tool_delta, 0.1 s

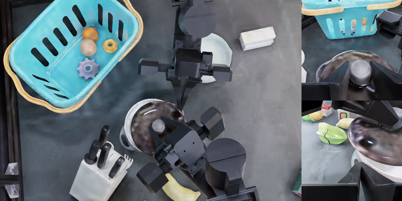R 69 704 157, -7 45 -89, -100 -1 8, 0. L 21 661 103, -60 45 66, 75 2 66, 24. Camera 764, 1 97 23, 100 -1 0

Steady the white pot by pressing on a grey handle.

R500500500500500500500 L501499504500500500495
